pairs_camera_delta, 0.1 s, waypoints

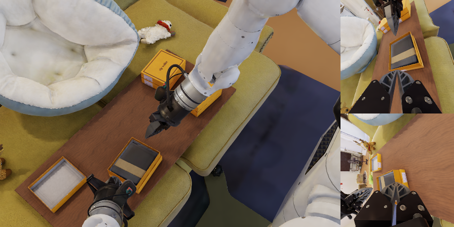R -61 67 1004, -65 62 44, 53 -5 85, 0. L -149 184 923, 0 -27 96, 67 71 20, 0. Camera 974, 0 -55 -83

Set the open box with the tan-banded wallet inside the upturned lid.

R: position x=-2 y=+16 z=+13 rotation rx=-0.5 ry=+0.0 rz=+0.1 | L: position x=+4 y=+9 z=+21 rotation rx=-0.5 ry=+0.1 rz=-0.1
